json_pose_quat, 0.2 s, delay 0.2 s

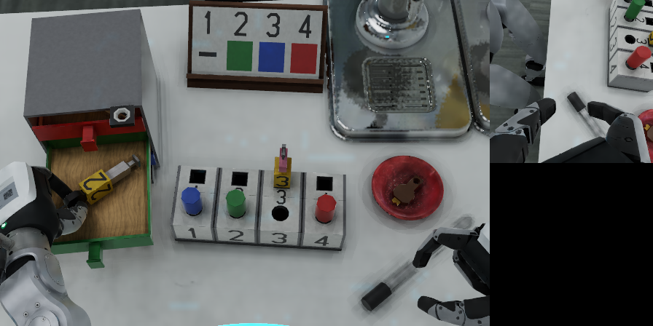R 218 -186 130, 2 69 -72, 99 6 9, 34, tips 11 108 170, 8 163 177, -1 112 105, -22 117 102, -41 128 102. L 338 243 85, 41 -48 -78, 76 65 0, 11, tips 13 119 159, 19 151 172, 17 111 102, 38 117 97, 57 126 94. Camera -18 -4 843, 48 3 -88, 2 -100 -3
{"right": {"position": [0.218, -0.186, 0.130], "rotation": [0.242, -0.623, -0.687, -0.286], "gripper": 0.034, "thumb": [0.011, 0.108, 0.170], "index": [0.008, 0.163, 0.177], "middle": [-0.001, 0.112, 0.105], "ring": [-0.022, 0.117, 0.102], "little": [-0.041, 0.128, 0.102]}, "left": {"position": [0.338, 0.243, 0.085], "rotation": [0.302, 0.396, 0.856, -0.138], "gripper": 0.011, "thumb": [0.013, 0.119, 0.159], "index": [0.019, 0.151, 0.172], "middle": [0.017, 0.111, 0.102], "ring": [0.038, 0.117, 0.097], "little": [0.057, 0.126, 0.094]}}

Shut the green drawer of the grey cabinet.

{"right": {"gripper": 0.037, "thumb": [0.011, 0.109, 0.169], "index": [0.008, 0.162, 0.177]}, "left": {"position": [0.339, 0.241, 0.084], "rotation": [0.305, 0.397, 0.854, -0.143], "gripper": 0.028, "thumb": [0.013, 0.115, 0.161], "index": [0.020, 0.156, 0.174], "little": [0.057, 0.126, 0.093]}}
